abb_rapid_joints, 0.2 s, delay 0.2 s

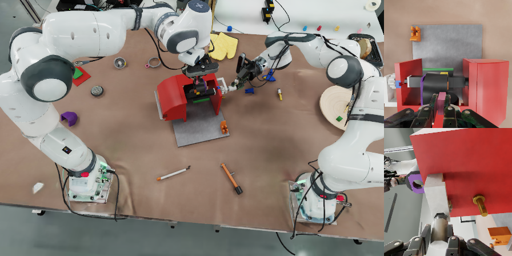R joints -8 59 31 -86 47 81 -40, 425 -127 170, -75 66 4, -7 -2 -100, 24. L joints -32 8 -23 -107 2 115 107, 361 54 289, -1 -1 -100, -32 95 -1, 10. Camera -283 28 1110, 44 3 -90, 9 -100 1
T_ROB_R: MoveAbsJ [-7.7,59.1,31.2,-85.5,46.9,81.4,-40.1], vmax, fine, tool0;
T_ROB_R: g_MoveTo 24.2;
T_ROB_L: MoveAbsJ [-31.8,8.0,-23.2,-106.9,2.5,114.6,107.1], vmax, fine, tool0;
T_ROB_L: g_MoveTo 10.4;

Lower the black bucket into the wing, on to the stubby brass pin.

T_ROB_R: MoveAbsJ [-7.3,59.7,31.6,-84.4,46.4,81.2,-40.6], vmax, fine, tool0;
T_ROB_R: g_MoveTo 0.3;
T_ROB_L: MoveAbsJ [-32.5,9.9,-23.3,-104.5,3.8,112.7,105.5], vmax, fine, tool0;
T_ROB_L: g_MoveTo 0.4;
